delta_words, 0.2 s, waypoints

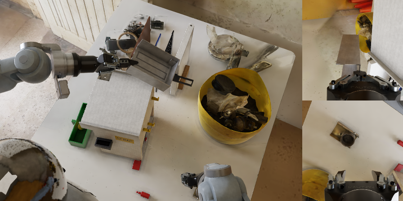R 138 998 259, -7 92 39, -99 -1 -17, 65. L -48 822 548, 91 32 25, -36 92 15, 2. Camera 1156, 0 89 46, 100 0 0

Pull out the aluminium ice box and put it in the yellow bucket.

R right 20 down 25 near 24 tipnear 2 tipright 1 open 2 L right 35 down 2 away 1 tipaway 1 tipleft 2 close 2
